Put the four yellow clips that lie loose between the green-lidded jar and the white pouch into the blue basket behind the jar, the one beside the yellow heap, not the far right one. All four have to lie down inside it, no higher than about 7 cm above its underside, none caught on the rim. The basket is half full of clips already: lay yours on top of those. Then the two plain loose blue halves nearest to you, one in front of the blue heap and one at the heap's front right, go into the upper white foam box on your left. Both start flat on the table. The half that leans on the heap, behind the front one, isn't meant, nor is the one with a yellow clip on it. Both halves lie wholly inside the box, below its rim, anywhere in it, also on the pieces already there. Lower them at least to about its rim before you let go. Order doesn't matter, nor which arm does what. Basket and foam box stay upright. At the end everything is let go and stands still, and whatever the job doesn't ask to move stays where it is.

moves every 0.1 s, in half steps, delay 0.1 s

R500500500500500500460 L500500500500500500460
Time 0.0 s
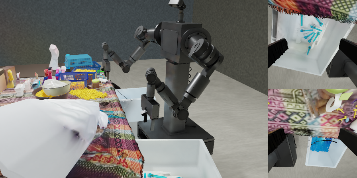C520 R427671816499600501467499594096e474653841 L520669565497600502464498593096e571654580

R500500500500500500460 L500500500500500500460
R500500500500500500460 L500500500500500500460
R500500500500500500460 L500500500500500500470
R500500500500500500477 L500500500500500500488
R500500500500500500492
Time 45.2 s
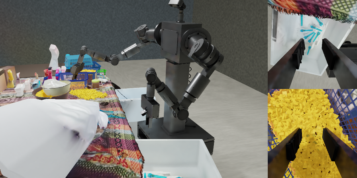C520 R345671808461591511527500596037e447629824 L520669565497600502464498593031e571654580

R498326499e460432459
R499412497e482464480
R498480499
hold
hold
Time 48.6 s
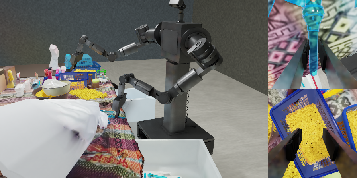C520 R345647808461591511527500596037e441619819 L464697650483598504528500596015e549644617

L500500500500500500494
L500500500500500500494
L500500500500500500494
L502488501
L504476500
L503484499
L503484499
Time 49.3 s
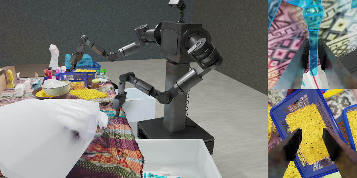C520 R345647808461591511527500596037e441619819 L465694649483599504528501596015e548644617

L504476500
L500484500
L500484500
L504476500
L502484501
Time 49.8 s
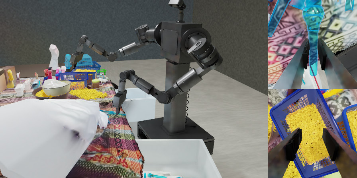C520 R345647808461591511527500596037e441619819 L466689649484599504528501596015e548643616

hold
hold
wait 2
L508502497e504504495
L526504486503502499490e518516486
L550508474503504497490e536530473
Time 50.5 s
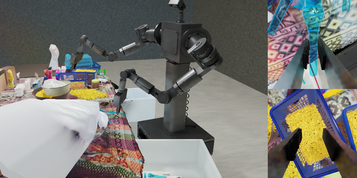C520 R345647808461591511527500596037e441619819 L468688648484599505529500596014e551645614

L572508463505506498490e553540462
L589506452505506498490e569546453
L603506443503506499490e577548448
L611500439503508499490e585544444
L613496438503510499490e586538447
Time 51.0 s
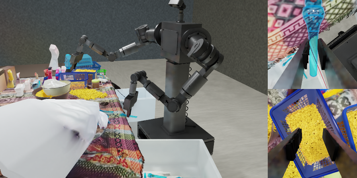C520 R345647808461591511527500596037e441619819 L493689635486598510535495594014e567655603

L607492442500510500490e583530450
L594490450497508501490e572520457
L572490461499506502490e556514465
L543494476e534508479
L516498491e511502493
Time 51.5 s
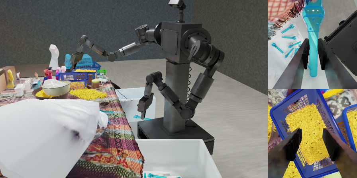C520 R345647808461591511527500596037e441619819 L514686624486598511541496591014e583661593

hold
hold
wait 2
L504524491499500497490e510502495
L513586466495498490490e543508482
L534658432492494482490e579510466
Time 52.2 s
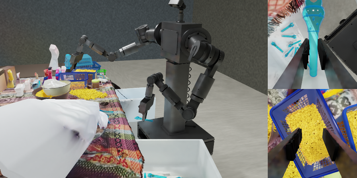C520 R345647808461591511527500596037e441619819 L515694621488599510540496591014e590662590

L567704397487492478490e604508456
L597710374485496477490e607502455
L608676378486498480490e592496460
L581610415488498487490e559494475
L536542467494500493490e523498490
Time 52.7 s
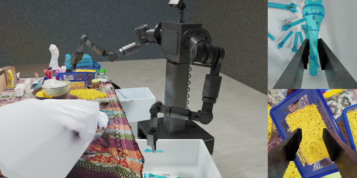C520 R345647808461591511527500596037e441619819 L535740593505600498536500593014e610662582

L508506495
hold
hold
hold
L500500500500500500516
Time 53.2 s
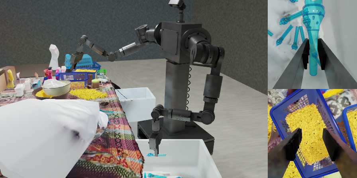C520 R345647808461591511527500596037e441619819 L536741593506600497536501593014e612662581

L500500500500500500516
L500500500500500500507
hold
hold
hold
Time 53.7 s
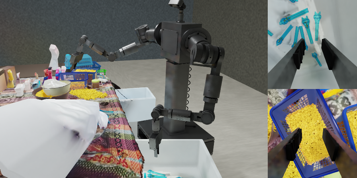C520 R345647808461591511527500596037e441619819 L536741593506600497536501593030e611662582

hold
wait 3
L471478532502500505500e483504517
L401412608503496516500e435514565
L339330679503488531500e382514616
L325270703508484541500e359498641
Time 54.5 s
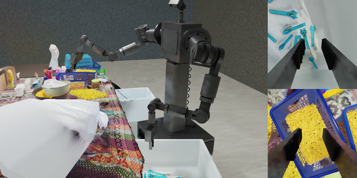C520 R345647808461591511527500596037e441619819 L523727608498600498533503594030e603663589

L402356617507492526500e417492584
L432372590507492522500e432484568
L444372579505490521500e432480566
L468432546504496512500e466488534
L495488509
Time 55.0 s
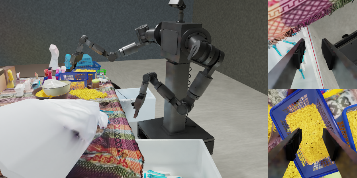C520 R345647808461591511527500596037e441619819 L499688638474597502523505597030e580661612

hold
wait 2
L492500505e495498502
L466504521501500503500e483494511
L436506540503498508500e466486521
L410506556505498508500e453478529
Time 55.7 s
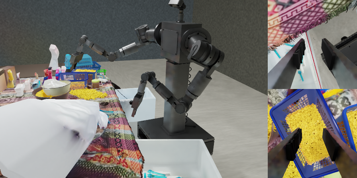C520 R345647808461591511527500596037e441619819 L493689641472596502523504597030e576659615

L391506568505498510500e439470537
L382504575504498512500e433464541
L381502577504498512500e432458545
L384498576506498513500e434454546
L392494570507498511500e440452541
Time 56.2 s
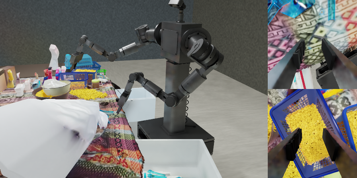C520 R345647808461591511527500596037e441619819 L463690660462592506520502598030e561651625

L406492561505498510500e445452537
L425490551503500510500e456458532
L445492537502500507500e469468525
L468494522e482480514
L488496508e493492506
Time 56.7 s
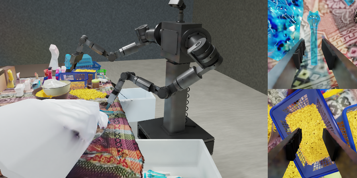C520 R345647808461591511527500596037e441619819 L443689673455589509519500598030e549641633

hold
hold
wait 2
L496510500
L491518501
L491522501
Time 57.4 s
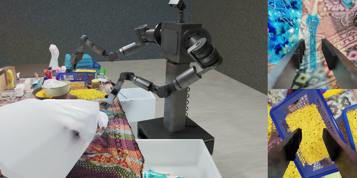C520 R345647808461591511527500596037e441619819 L441691674455589509519500598030e548639633

L491522501e491496484
L491520501e488494481
L491518496
L494510500
L497506501
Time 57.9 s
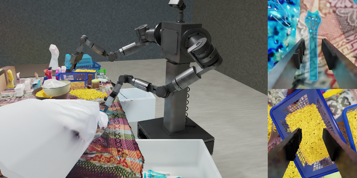C520 R345647808461591511527500596037e441619819 L439695674455589509519500598030e546638631

L497506501
L498504499499498502478e493498485
L500502500499498502478e493498485
L499502497500500500493
L500500500500500500494
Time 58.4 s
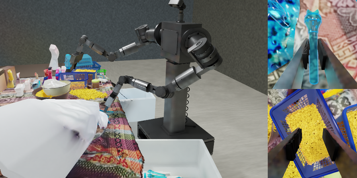C520 R345647808461591511527500596037e441619819 L439696675454588509519500598014e545638630

L500500500500500500494
L500500500500500500494
L505488498
L511478498
L511476498
L511476498
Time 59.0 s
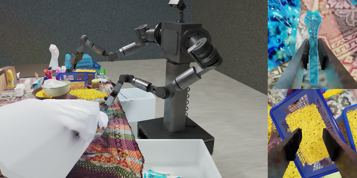C520 R345647808461591511527500596037e441619819 L440692674454588509519500598014e545639628

L513476499
L514476497e493500478
L507488498e491498479
L499498497
hold
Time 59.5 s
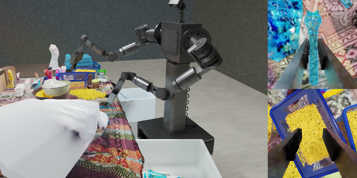C520 R345647808461591511527500596037e441619819 L443688674454588509519500598014e545639626

hold
L505498498e501502498
L524498492500498496490e510510495
L547500483501494492490e522520493
L567498476502490490490e534530489
L584496463500486489490e544538487
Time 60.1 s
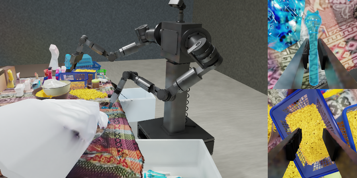C520 R345647808461591511527500596037e441619819 L452688670458591507514499599014e550644624

L599494452500482487490e553542484
L610492441500480487490e560544482
L618488431500478487490e565544482
L623486423500478487490e565540480
L624484421499476487490e565536480
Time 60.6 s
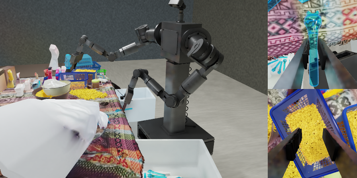C520 R345647808461591511527500596037e441619819 L479685655468595500497499600014e563653620

L620486421499476487490e560530482
L609486428500478489490e557526485
L594488439501482492490e550520487
L570492456500486494490e536514490
L542496473500492496490e519508494
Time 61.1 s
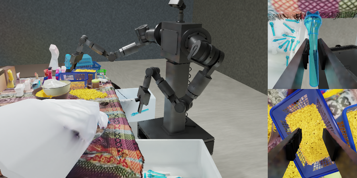C520 R345647808461591511527500596037e441619819 L510680635479598493476501597014e578660616

L514498490e507502498
hold
hold
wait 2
L501510496e508502497
L508540484e530510482
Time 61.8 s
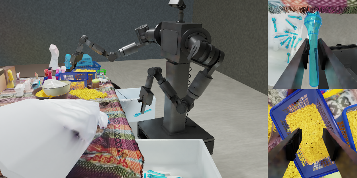C520 R345647808461591511527500596037e441619819 L511681634480598493475501597014e583662613

L521576467500498496490e560518461
L538608450498498495490e585520444
L553630434496500494490e610518430
L573642419494502493490e622508420
L588642409494504493490e631496413
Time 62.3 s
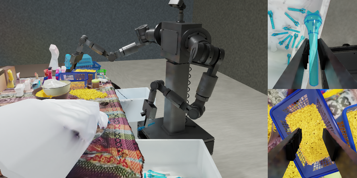C520 R345647808461591511527500596037e441619819 L521710620482598492475504597014e604664599

L601634401494506493490e629482412
L606616399493506495490e624470416
L604596405493508495490e608464423
L593576418495508496490e587462434
L573552438495506496490e561466450
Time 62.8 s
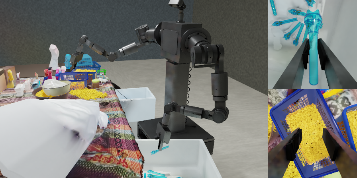C520 R345647808461591511527500596037e441619819 L546739596484598488482509598014e632659580

L546528462497504497490e535478470
L518510486e515492489
L503502497
hold
hold
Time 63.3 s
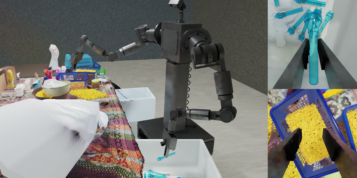C520 R345647808461591511527500596037e441619819 L552742591485598487484510598014e639655575

hold
hold
L500500500500500500516
L500500500500500500516
L500500500500500500507
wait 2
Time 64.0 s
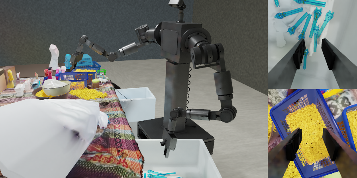C520 R345647808461591511527500596037e441619819 L552742591485598487484510598030e639655574

hold
hold
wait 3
L489482496e490500492
L461434490502498501500e465500474
L442382484e438498455
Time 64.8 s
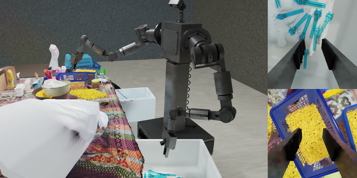C520 R345647808461591511527500596037e441619819 L549736590486598488483510598030e635655572

L443358481e426494446
L458370482499502502500e433490451
L477412487e454492468
L489464494e482496487
L496494499
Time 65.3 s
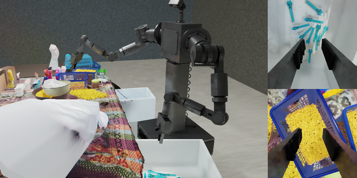C520 R345647808461591511527500596037e441619819 L540710587485598488483510598030e623654563

hold
hold
hold
hold
hold
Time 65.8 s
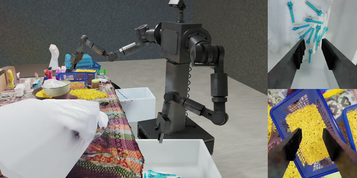C520 R345647808461591511527500596037e441619819 L540710586485598488483510598030e622654562

hold
hold
hold
hold
hold
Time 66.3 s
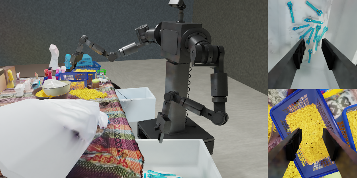C520 R345647808461591511527500596037e441619819 L540710586485598488483510598030e622654562

hold
hold
hold
hold
hold
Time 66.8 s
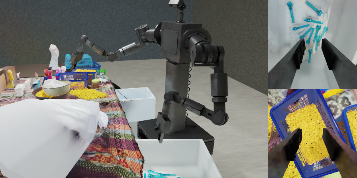C520 R345647808461591511527500596037e441619819 L540710586485598488483510598030e622654562

done
